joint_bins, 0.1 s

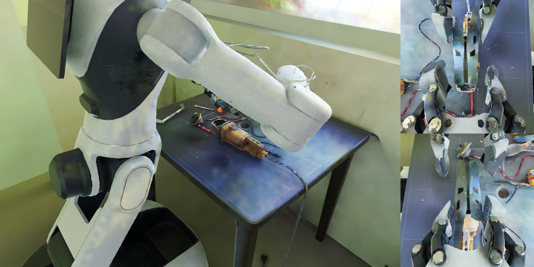R joints -39 -32 27 -101 -38 -52 27, 358 -103 157, -4 77 -64, 100 5 1, 50. L joints 57 -64 -45 -102 45 -40 -52, 352 -42 161, 4 -77 -64, -100 -7 1, 63. Camera -336 -725 649, 53 65 -55, 77 -64 0

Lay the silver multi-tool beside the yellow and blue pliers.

128 128 128 128 128 128 128 20 128 128 128 129 129 128 128 136
